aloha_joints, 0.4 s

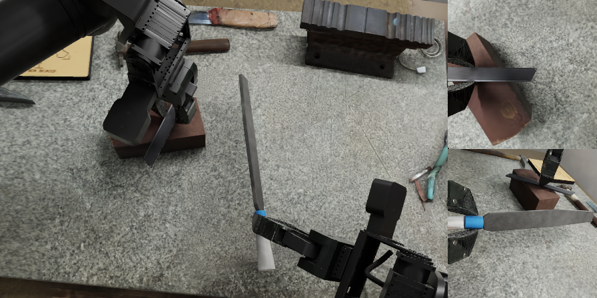R joints 24 -39 1 -135 -105 44 -33, 296 -75 84, 43 64 -64, 1 -71 -70, 19. L joints -83 22 -91 -64 -29 -67 -67, 471 86 85, 0 0 -100, 35 94 0, 21. Camera 143 1 855, 33 -1 -94, 7 -100 3
[-1.450, 0.391, -1.580, -1.109, -0.507, -1.162, -1.178, 0.23, 0.422, -0.681, 0.022, -2.355, -1.825, 0.770, -0.584, 0.20]

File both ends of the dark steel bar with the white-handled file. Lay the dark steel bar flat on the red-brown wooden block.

[-1.551, 0.286, -1.558, -1.240, -1.606, -1.525, -0.122, 0.00, 0.422, -0.681, 0.022, -2.355, -1.825, 0.770, -0.584, 0.00]
